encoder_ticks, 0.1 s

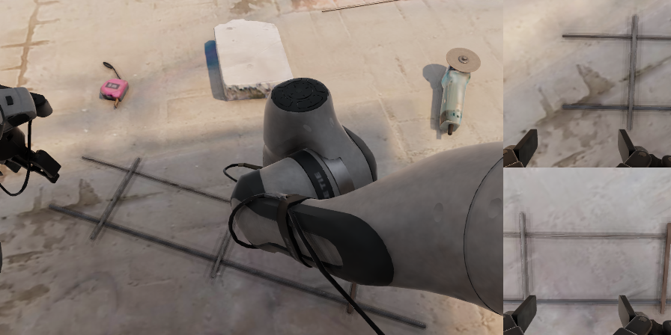R joints 20 1 9 -139 -2 139 44, 419 -3 156, -1 -3 -100, -24 -97 3, 89. L joints 15 11 16 -125 -7 137 49, 482 519 161, 4 -2 -100, -24 -97 1, 88. Camera 105 44 848, 52 3 -85, 6 -100 0
2279,2057,2149,464,2031,3626,2548,89,2224,2178,2228,623,1971,3608,2605,88

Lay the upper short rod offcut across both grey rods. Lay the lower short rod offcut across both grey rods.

2274,1996,2142,419,2060,3621,2518,89,2231,2182,2237,654,1997,3566,2610,89
